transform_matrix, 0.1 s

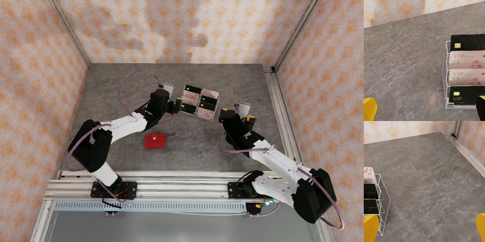R 298 -246 174, 85 -30 -44, -32 -95 1, 93. L 405 68 151, 83 -24 -50, -29 -96 -2, 92. Camera -165 1 938, 49 0 -87, 1 -100 0
right matrix: 0.419 -0.325 0.848 0.298 -0.130 -0.946 -0.298 -0.246 0.898 0.015 -0.439 0.174; gripper: 0.093
left matrix: 0.471 -0.294 0.832 0.405 -0.167 -0.956 -0.243 0.068 0.866 -0.024 -0.499 0.151; gripper: 0.092

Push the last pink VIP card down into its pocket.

right matrix: 0.419 -0.323 0.848 0.299 -0.128 -0.946 -0.297 -0.246 0.899 0.016 -0.438 0.174
left matrix: 0.430 -0.317 0.845 0.404 -0.151 -0.948 -0.279 0.068 0.890 -0.008 -0.456 0.173; gripper: 0.093
